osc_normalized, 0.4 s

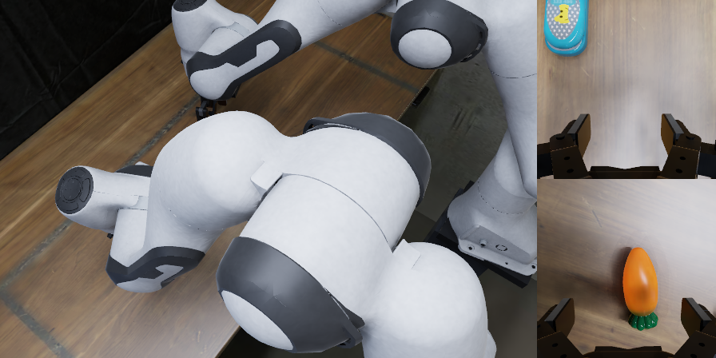R 636 -92 85, -7 0 -100, -36 93 2, 85. L 531 203 100, 1 -33 -94, -100 -3 0, 56. Camera 110 414 986, 31 -42 -86, -81 -59 0

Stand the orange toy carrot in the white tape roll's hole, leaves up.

[0.014, 0.099, -0.086, -0.084, 0.194, 0.095, -1.00, -0.207, 0.286, 0.069, -0.212, 0.002, -0.009, -0.65]
